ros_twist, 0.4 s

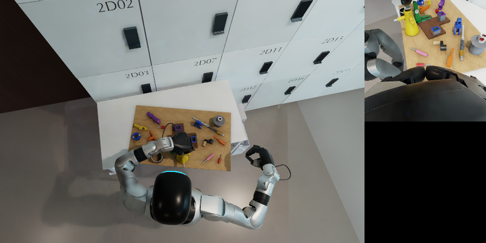R 237 -317 156, 15 80 -58, 97 -23 -7, 0, tips -25 84 130, -23 89 123, -55 42 57. L 236 -18 128, -32 -9 -94, 19 -98 2, 8, tips 23 74 126, 28 91 124, 56 43 50. Camera -14 -21 1181, 36 2 -93, 8 -100 1

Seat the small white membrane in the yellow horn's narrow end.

right_twist: {linear: {x: 0.000, y: 0.000, z: 0.000}, angular: {x: 0.00, y: 0.00, z: 0.00}}
right_gripper: {position: 0.000}
right_thumb: {thumb_x: 0.000, thumb_y: 0.000, thumb_z: 0.000}
right_index: {index_x: 0.000, index_y: 0.000, index_z: 0.000}
right_middle: {middle_x: 0.000, middle_y: 0.000, middle_z: 0.000}
left_twist: {linear: {x: 0.000, y: -0.001, z: -0.011}, angular: {x: 0.03, y: 0.03, z: 0.00}}
left_gripper: {position: 0.000}
left_thumb: {thumb_x: 0.000, thumb_y: 0.000, thumb_z: 0.000}
left_index: {index_x: 0.000, index_y: 0.000, index_z: 0.000}
left_middle: {middle_x: 0.000, middle_y: 0.000, middle_z: 0.000}
